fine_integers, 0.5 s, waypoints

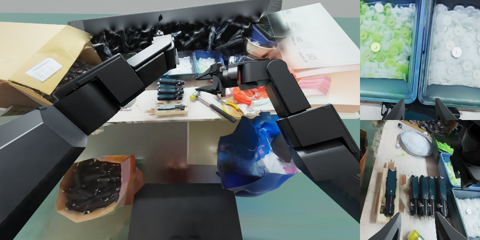R 585 -43 156, 22 87 -43, 90 -2 43, 36. L 740 85 100, 44 4 -90, 21 -98 6, 31. Base. Camera 219 24 528, 50 0 -87, 0 -100 0
58499,-4341,15553,-14494,-18511,-13514,3594,73998,8549,10023,30269,3378,7166,3083,0,0,0

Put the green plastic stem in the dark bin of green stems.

58482,-4368,15537,-14508,-18506,-13482,3640,60970,21705,6080,29967,10559,2655,3152,-2,4,-2
